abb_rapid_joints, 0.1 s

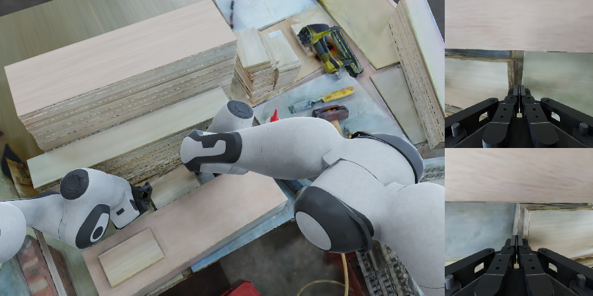R joints 22 70 3 -78 38 153 106, 636 -9 49, 2 36 -93, -32 88 34, 1. L joints 23 67 -27 -107 51 173 81, 581 172 50, 14 -32 -94, -26 90 -34, 1. Camera 156 48 1097, 45 -13 -88, -27 -96 0
T_ROB_R: MoveAbsJ [22.3,69.7,3.0,-78.5,38.1,153.0,106.0], vmax, fine, tool0;
T_ROB_R: g_MoveTo 1.2;
T_ROB_L: MoveAbsJ [22.9,67.1,-27.3,-106.6,50.7,173.3,81.1], vmax, fine, tool0;
T_ROB_L: g_MoveTo 1.4;

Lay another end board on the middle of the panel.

T_ROB_R: MoveAbsJ [22.8,69.8,2.9,-78.1,38.1,152.9,106.6], vmax, fine, tool0;
T_ROB_R: g_MoveTo 0.4;
T_ROB_L: MoveAbsJ [22.4,67.4,-27.3,-105.9,50.6,173.2,80.8], vmax, fine, tool0;
T_ROB_L: g_MoveTo 0.0;
